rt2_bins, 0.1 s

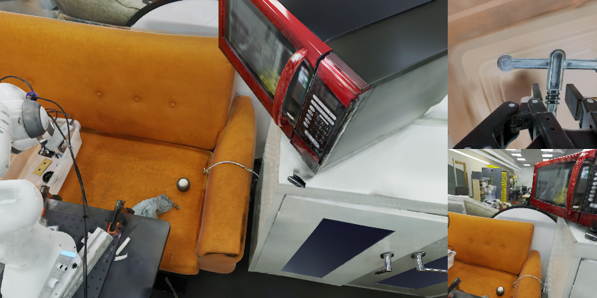R 484 387 76, -5 0 -100, -98 20 5, 31. Camera -107 -520 1339, 51 10 -85, 19 -98 0

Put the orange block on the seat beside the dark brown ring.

0 128 128 128 128 128 128 164
